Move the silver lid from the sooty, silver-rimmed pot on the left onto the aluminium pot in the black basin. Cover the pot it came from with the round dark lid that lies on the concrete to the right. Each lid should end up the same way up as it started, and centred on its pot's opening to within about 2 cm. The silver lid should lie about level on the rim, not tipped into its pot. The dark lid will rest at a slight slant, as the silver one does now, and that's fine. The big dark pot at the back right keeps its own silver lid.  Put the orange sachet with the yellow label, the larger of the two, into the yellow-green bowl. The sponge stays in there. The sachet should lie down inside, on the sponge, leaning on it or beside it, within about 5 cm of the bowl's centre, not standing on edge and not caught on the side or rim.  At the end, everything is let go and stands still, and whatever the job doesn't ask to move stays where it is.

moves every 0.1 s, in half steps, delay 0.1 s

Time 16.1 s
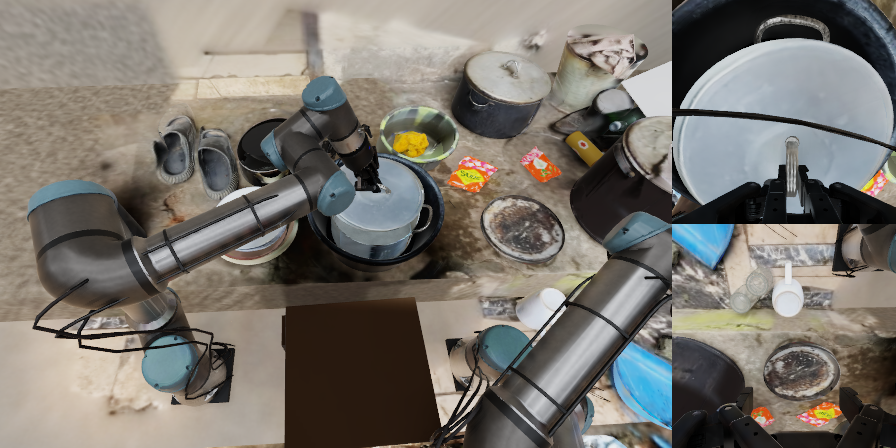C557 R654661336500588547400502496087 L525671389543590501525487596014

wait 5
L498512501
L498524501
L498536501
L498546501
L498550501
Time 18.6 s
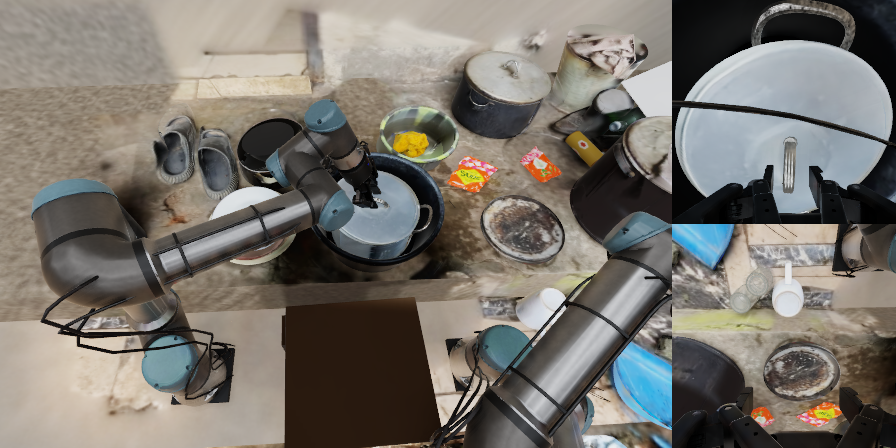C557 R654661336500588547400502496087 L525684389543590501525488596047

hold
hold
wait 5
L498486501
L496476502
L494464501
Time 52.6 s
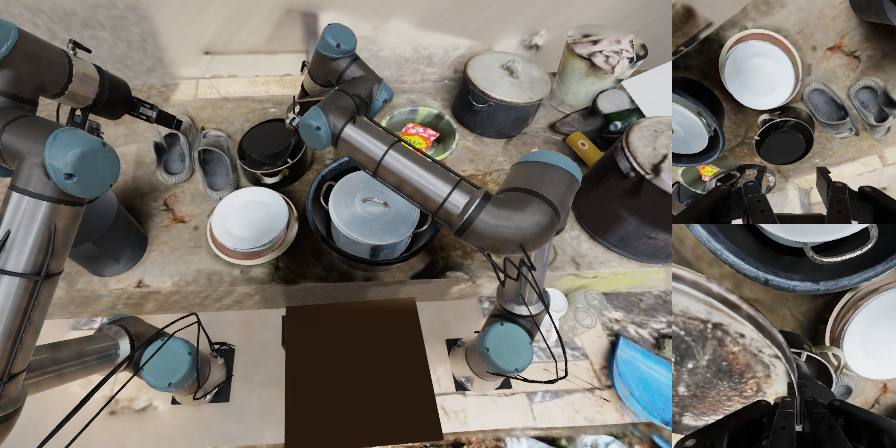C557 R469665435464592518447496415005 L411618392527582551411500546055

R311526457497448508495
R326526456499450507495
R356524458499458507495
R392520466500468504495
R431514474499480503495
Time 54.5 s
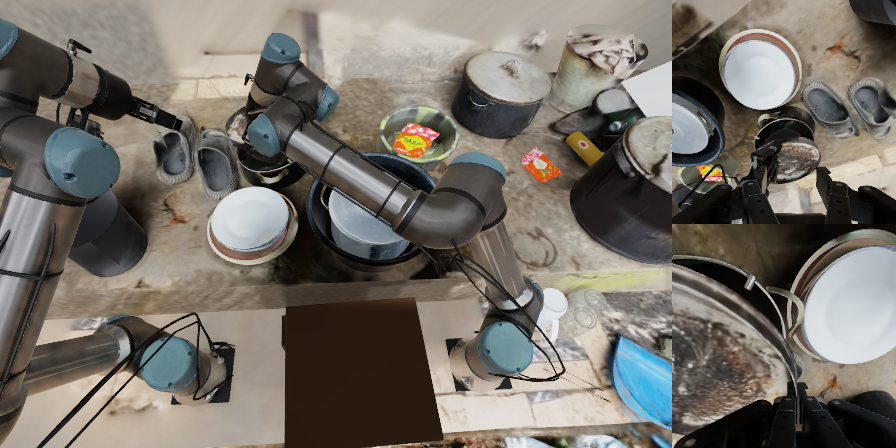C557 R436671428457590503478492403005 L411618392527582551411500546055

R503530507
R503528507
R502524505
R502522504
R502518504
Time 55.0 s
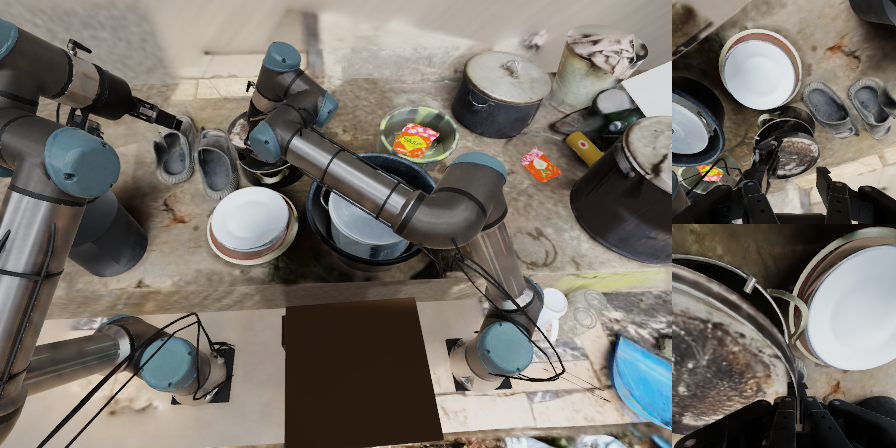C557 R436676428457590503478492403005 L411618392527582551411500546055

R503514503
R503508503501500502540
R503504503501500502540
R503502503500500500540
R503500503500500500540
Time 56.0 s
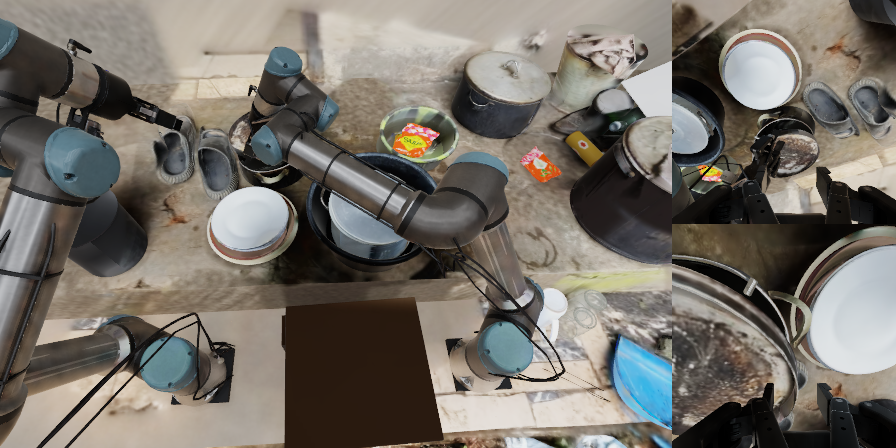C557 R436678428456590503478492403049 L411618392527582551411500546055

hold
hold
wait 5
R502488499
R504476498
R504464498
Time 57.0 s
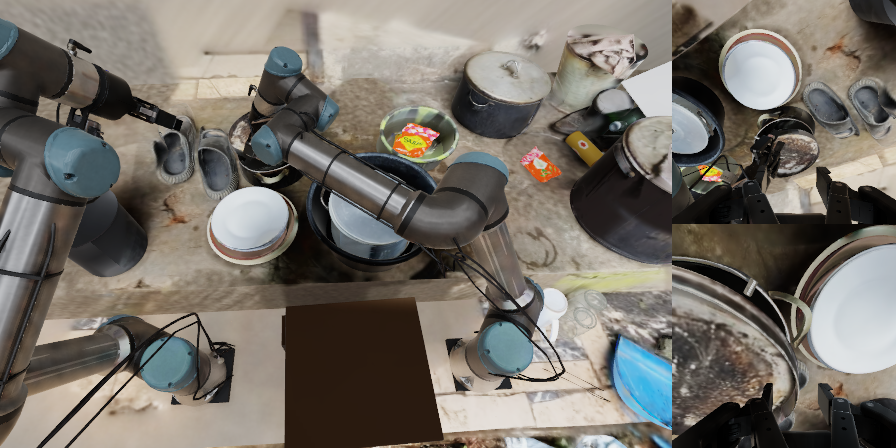C557 R436678429457590503477492403050 L411618392527582551411500546055

R506454499
R506450499
R506450499
R507450501
R507456501
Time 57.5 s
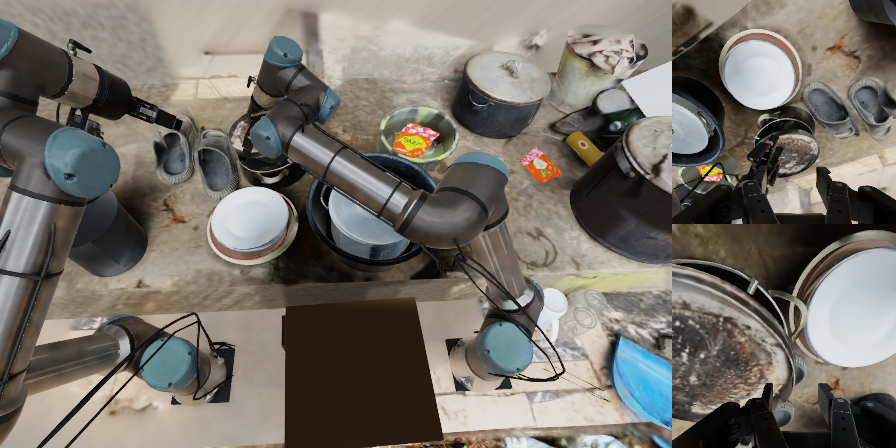C557 R437671428456590503477492403050 L411618392527582551411500546055

R505470502
R503482501
R503490501
hold
hold
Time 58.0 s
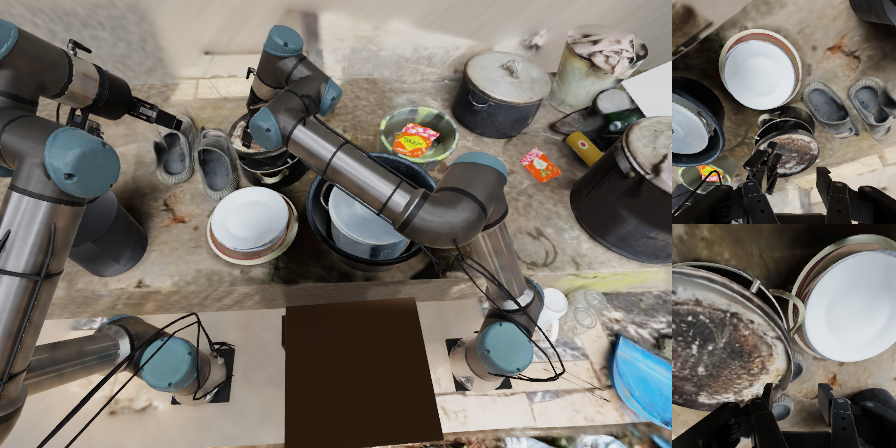C557 R437666428456590503477492403050 L411618392527582551411500546055

hold
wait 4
R507494492
R532468470
R570434437
R615398399
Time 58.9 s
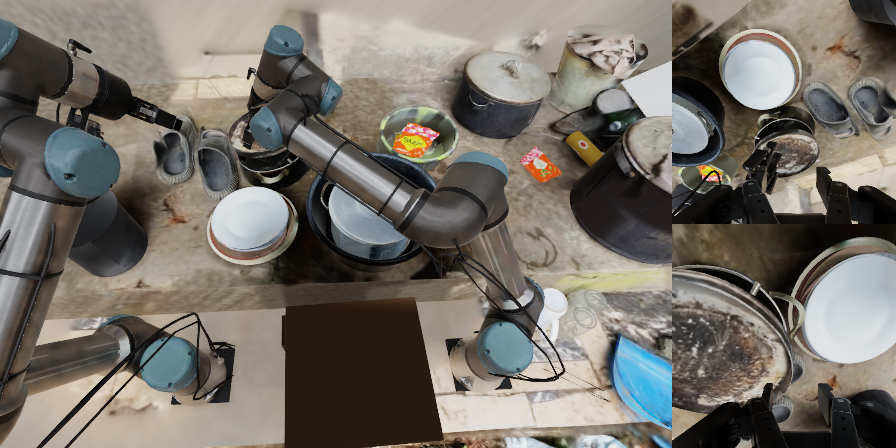C557 R439666428457590503477492403050 L411618392527582551411500546055

R652382367
R681382347
R648410377
R651424378
R639444390
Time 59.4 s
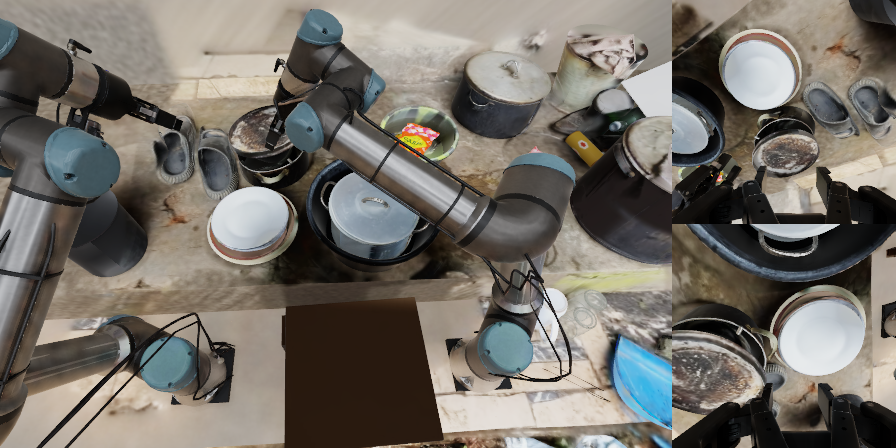C557 R460650410457590503477492403050 L411618392527582551411500546055

R616458407
R584472433
R553482458
R529490476
R514494487
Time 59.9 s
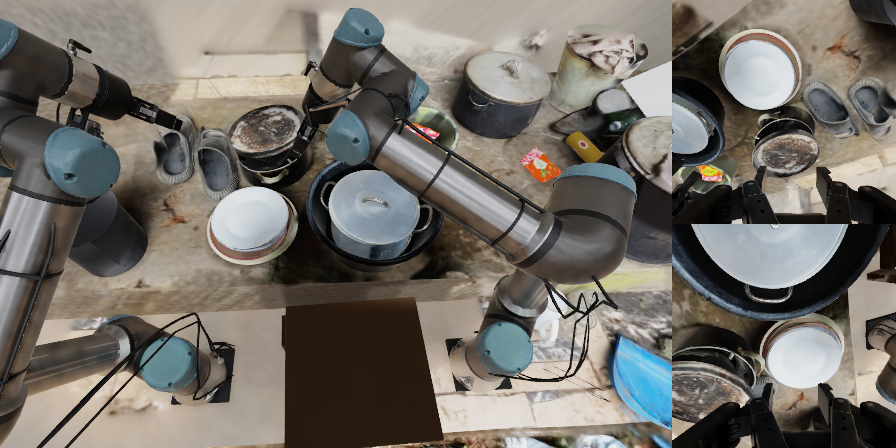C557 R475645398457590503477492403050 L411618392527582551411500546055

R507496492
R504496494
R503496497
hold
hold
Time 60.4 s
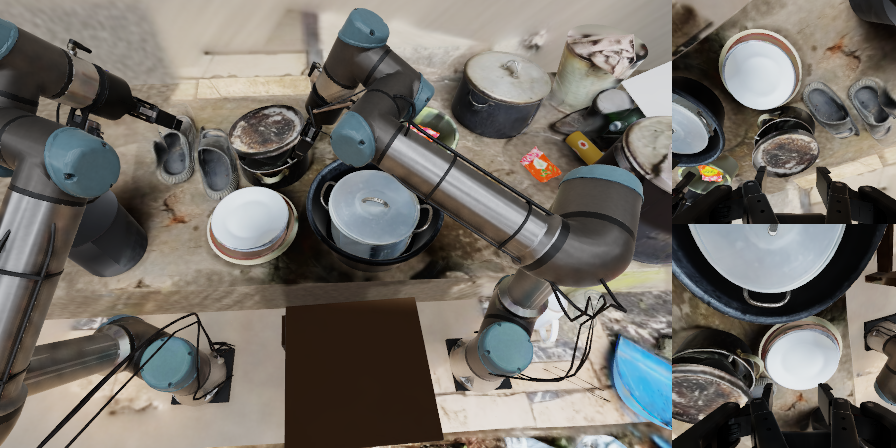C557 R476644397457590503477492403050 L411618392527582551411500546055

hold
hold
hold
hold
hold
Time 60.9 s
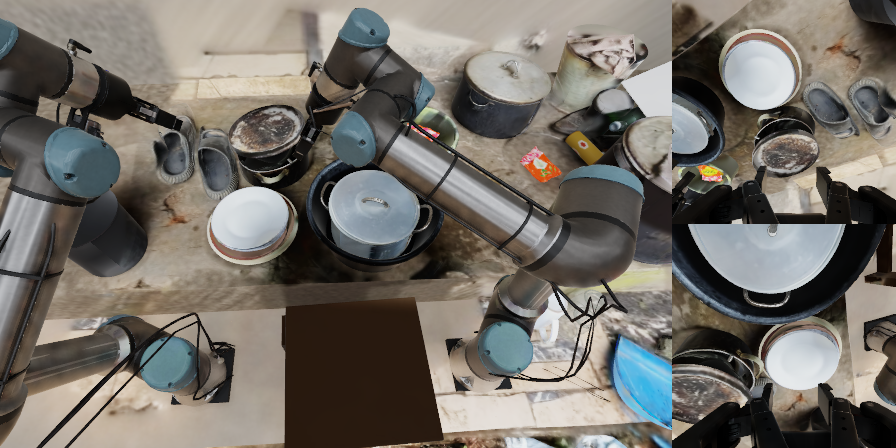C557 R477644397457590503477492403050 L411618392527582551411500546055

hold
hold
hold
hold
hold
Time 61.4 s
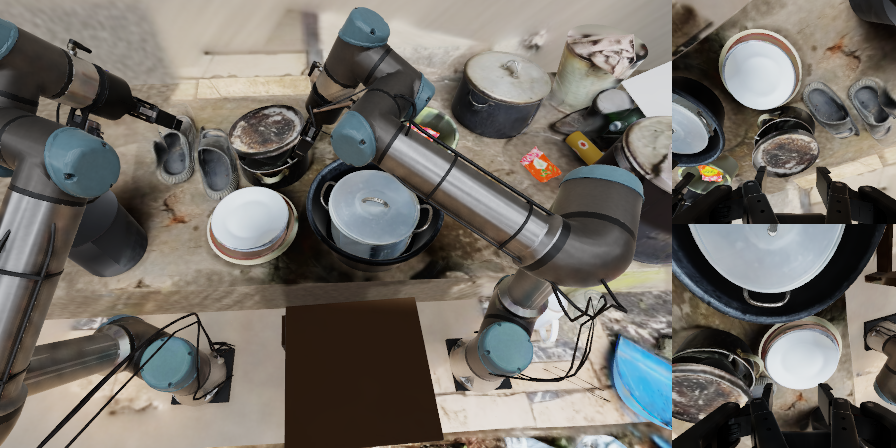C557 R476644397456590503477492403050 L411618392527582551411500546055

hold
hold
hold
hold
hold
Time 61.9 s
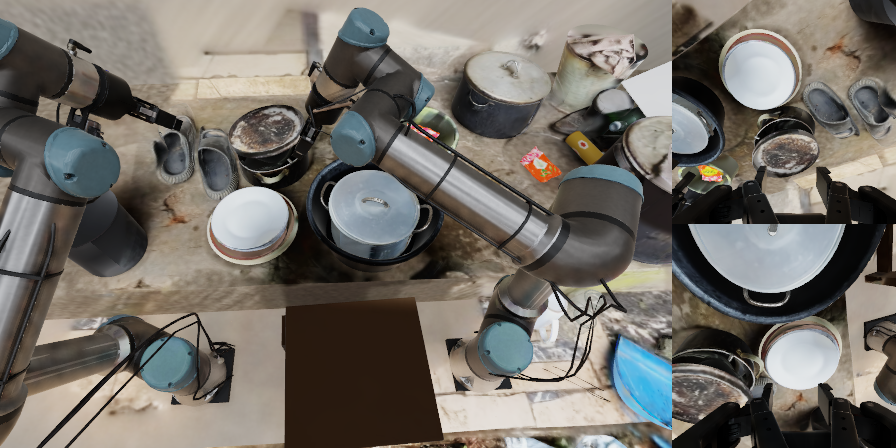C557 R476644397457590503477492403050 L411618392527582551411500546055

done
